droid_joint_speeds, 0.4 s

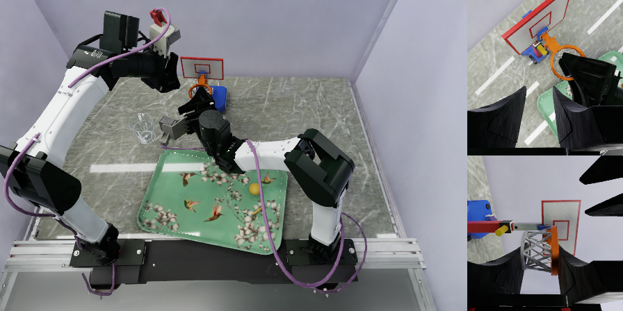R joints 53 106 62 43 27 -88, 394 46 253, 90 44 -2, 3 -1 100, 41. L joints -20 93 102 -47 19 14, 392 117 320, 59 -55 -59, -68 -73 0, 39. Camera -197 -38 878, 53 -2 -85, -1 -100 1

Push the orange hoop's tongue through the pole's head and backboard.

[-0.06, 0.05, 0.07, -0.02, -0.06, 0.00, 0.55, 0.00, 0.00, 0.00, 0.00, 0.00, 0.00, 0.54]
